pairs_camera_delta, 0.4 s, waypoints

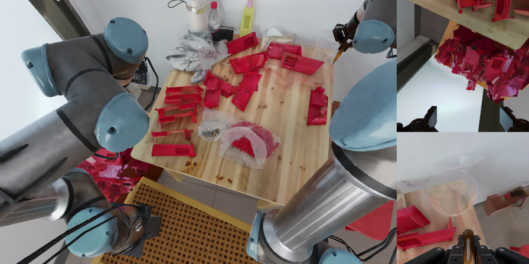R 541 -317 715, 28 12 95, 81 50 -30, 14. L -285 -113 603, -52 18 84, 5 98 -18, 88. Camera 921, -8 -41 -91

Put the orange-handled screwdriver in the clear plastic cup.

R: position x=+58 y=-122 z=+76 rotation rx=+5.3 ry=+3.2 rz=-1.9 grip=-14 | L: position x=+0 y=+0 z=+0 rotation rx=+0.0 ry=-0.1 rz=+0.1 grip=-1
